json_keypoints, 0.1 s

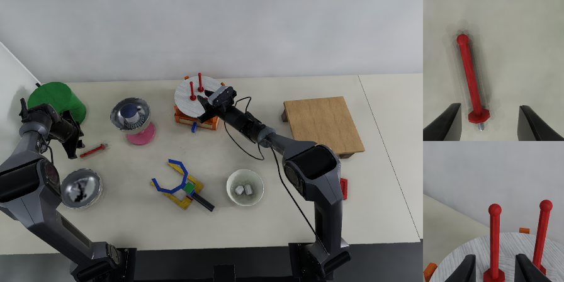R 511 17 172, 73 67 -17, 67 -74 -1, 26. L 391 460 94, 17 5 -99, 96 23 17, 37. Camera -1 -2 857, 44 0 -90, -2 -100 -1
{"right": {"points": [424.0, -62.7, 192.5, 495.7, 34.1, 172.2, 526.7, 0.2, 171.9]}, "left": {"points": [371.4, 454.9, 212.0, 418.8, 467.1, 98.7, 363.8, 453.8, 88.8]}}

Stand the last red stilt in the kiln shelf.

{"right": {"points": [424.1, -62.7, 192.6, 495.8, 34.1, 172.2, 526.6, 0.3, 171.9]}, "left": {"points": [376.2, 474.2, 194.8, 411.0, 468.5, 76.6, 359.1, 446.3, 75.9]}}
